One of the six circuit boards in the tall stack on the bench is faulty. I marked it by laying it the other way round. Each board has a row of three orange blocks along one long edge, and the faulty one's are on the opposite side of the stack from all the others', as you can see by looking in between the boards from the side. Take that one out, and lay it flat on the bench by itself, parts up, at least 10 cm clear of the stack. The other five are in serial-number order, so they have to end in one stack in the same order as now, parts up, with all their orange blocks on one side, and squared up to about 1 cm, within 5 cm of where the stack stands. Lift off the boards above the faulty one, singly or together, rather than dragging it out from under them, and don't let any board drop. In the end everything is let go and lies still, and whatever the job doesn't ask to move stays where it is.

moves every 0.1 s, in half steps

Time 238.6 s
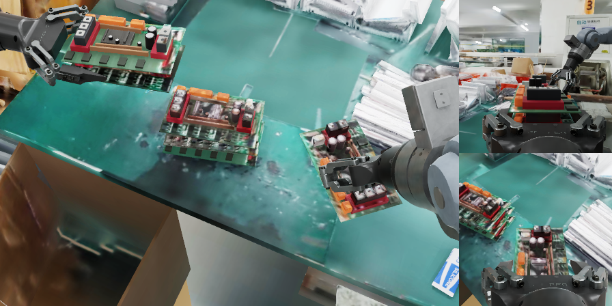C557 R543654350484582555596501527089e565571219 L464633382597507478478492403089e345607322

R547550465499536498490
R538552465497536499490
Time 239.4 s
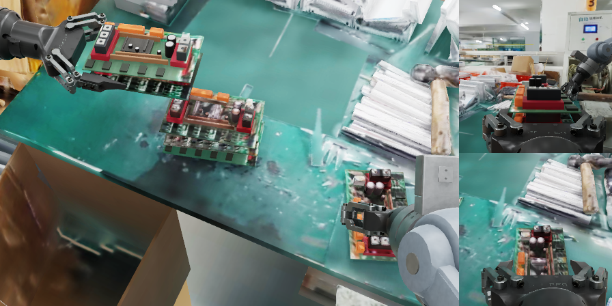C557 R555672342503582557600501494089e565574215 L472637380597508478479492403089e349609323

R497514499 L563528481
R496508497 L564528483
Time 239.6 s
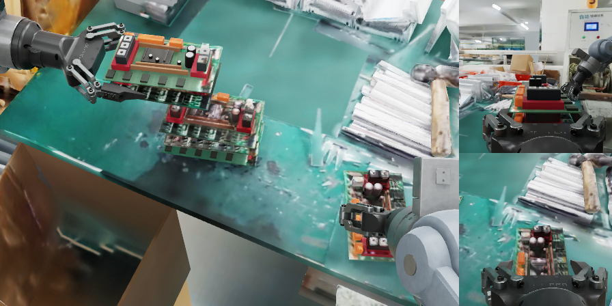C557 R555673342503582557600501494089e565574216 L478640379597508478478492403089e353611323

R499504498 L538516490
R499504498500500500515e503486510 L538516490
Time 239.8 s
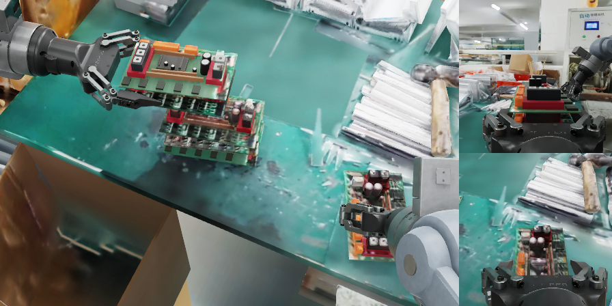C557 R555673342503582557600501494090e565574216 L482641378597507478478492403089e356612323

R499504498500500500515e503484510 L550524491
R499504498497500499512 L557528482
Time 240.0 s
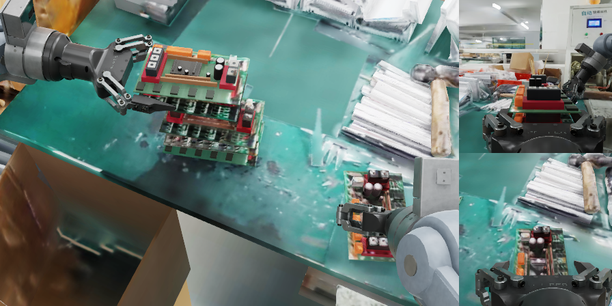C557 R555673342503582557600501494101e565573217 L488644376597507478478492403089e359613324

R496504497 L545530487
L526528497
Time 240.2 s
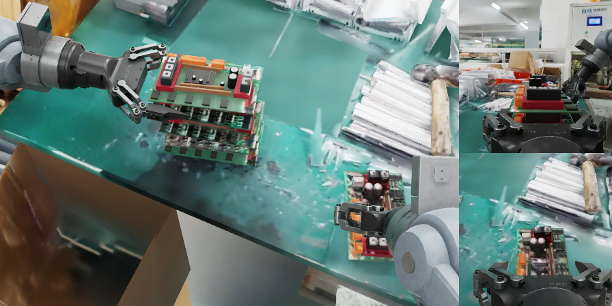C557 R555673342503582557600501494103e565573217 L492647375597507478478492403089e363615324

R501502497 L517526498
R501488493 L508520498
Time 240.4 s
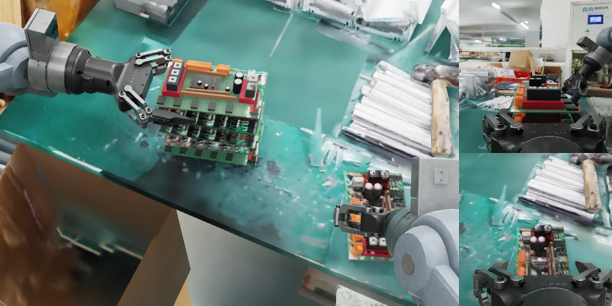C557 R554673341503582557600501494103e565572217 L493649375597507478478492403089e365615324

R499476487 L504516498
R498456476e505466472 L502508499
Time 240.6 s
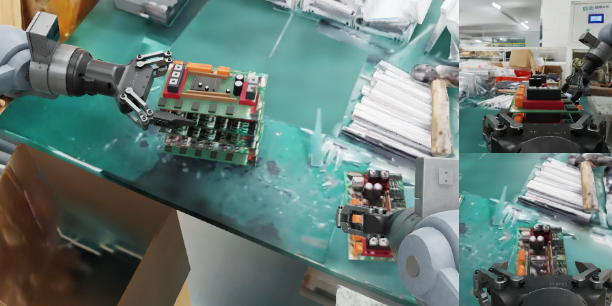C557 R555670339503583556600501493103e565570214 L493650375597507478479492403089e365616324

R495442471e504460461 L501504497
R496448477 L503502496
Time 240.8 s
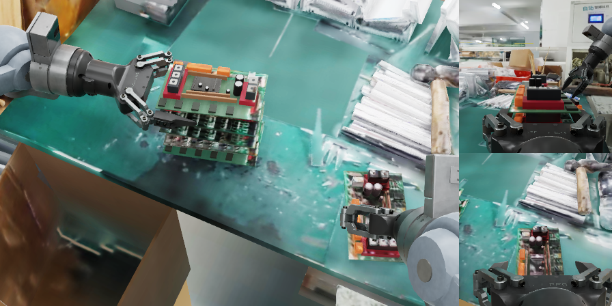C557 R555665337503582557600500493103e566567211 L493650375597507478479492403089e365616324

R493458479 L503502496
R494462481 L503502496
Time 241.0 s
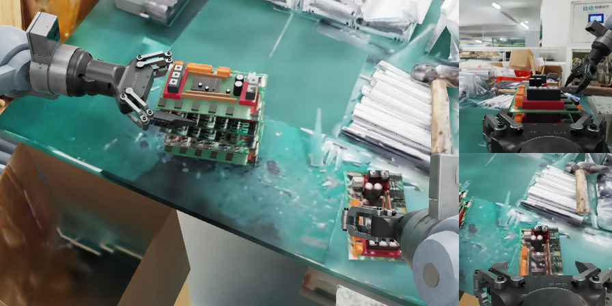C557 R554661334503583556600501493103e566565208 L493650375597507478479492403089e365616324

R498462485 L503504496
R498470488 L501502497
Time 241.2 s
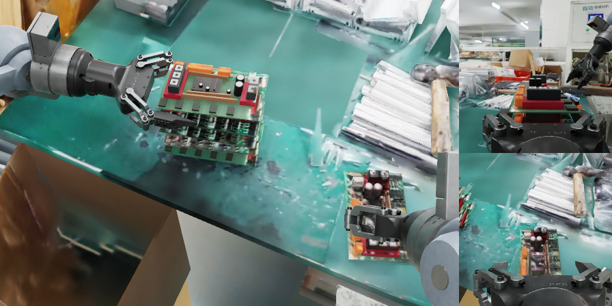C557 R554657333503582556600501493103e565564205 L493650375597507478478492403089e365615324

R497476490
R498480492
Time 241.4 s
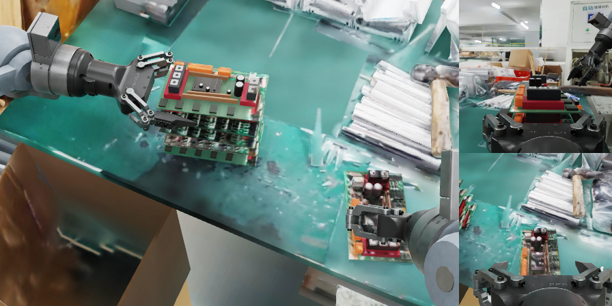C557 R554655332503582557600501494103e565563204 L493650375597507478478492403089e365615324

R498488496
R500490496e502482499
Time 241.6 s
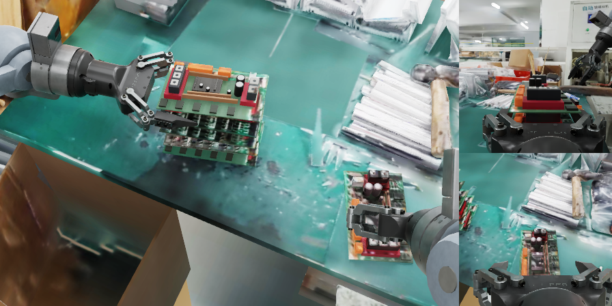C557 R554654331503582557600501493103e565562203 L494650375597507478478492403089e365615324

R499490494e501480497
R500486496
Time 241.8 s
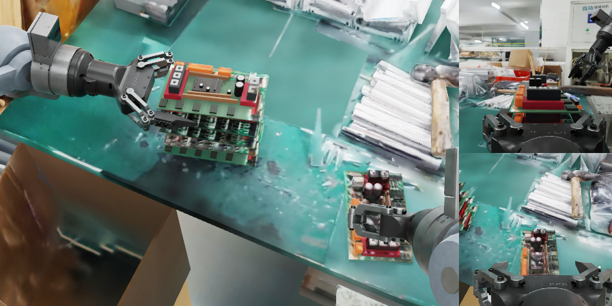C557 R554653331503582557600500493103e565560203 L494650375597507478478492403089e365615324

R497486495
R499490494
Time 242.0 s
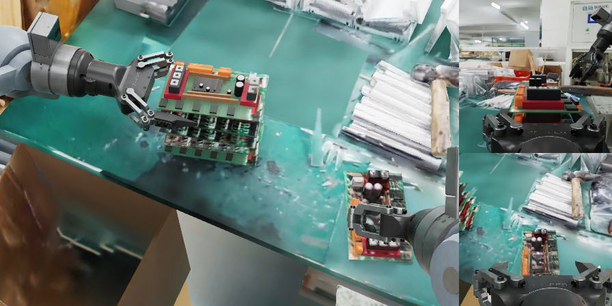C557 R554652330503582557600501494103e565560202 L494650375597507478478492403089e365615324

R501494497
hold
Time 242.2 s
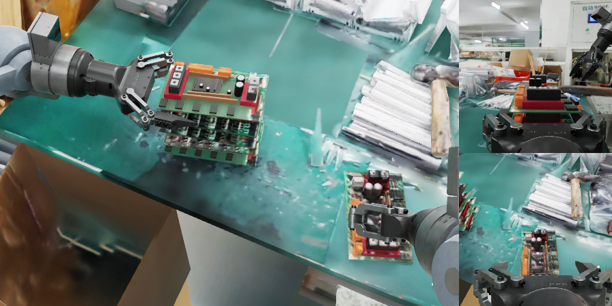C557 R554651330503582557600501494103e565560202 L494650375597507478478492403089e365615324

hold
hold
hold
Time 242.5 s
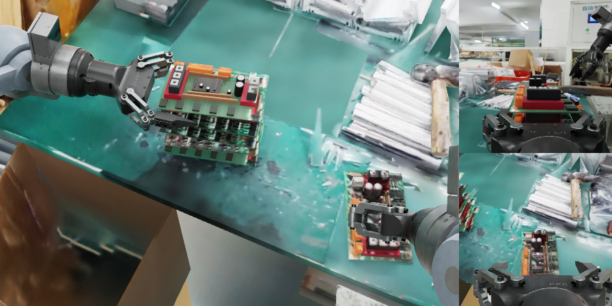C557 R554651330503582557600501494103e565560202 L494650375597507478478492403089e365615324

hold
hold
L500502500498500501515
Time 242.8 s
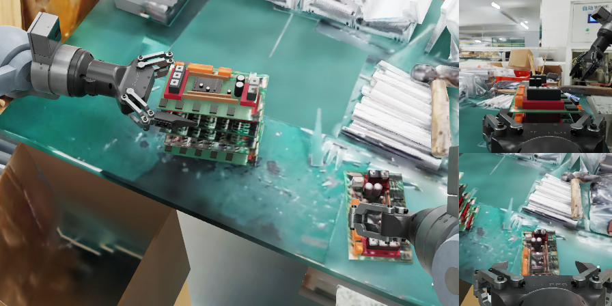C557 R554651330503582557600501493103e565560202 L494650375597507478478492403090e365615324

L500502500498500501515
L500500500498500501513
